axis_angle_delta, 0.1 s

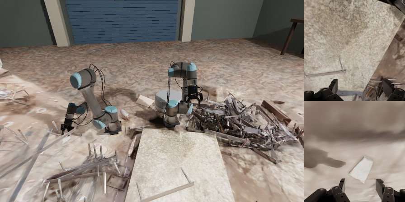R 16 -777 47, 53 -29 -80, 50 87 1, 63. L 377 360 486, 48 0 -88, 2 100 1, 88. Camera 1375 -144 1206, -84 15 -53, 17 98 0

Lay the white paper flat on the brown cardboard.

right position: 2.1 -1.4 -2.9; rotation: 0.33 0.71 -0.62 3.4; gripper: 6.3
left gripper: 8.8
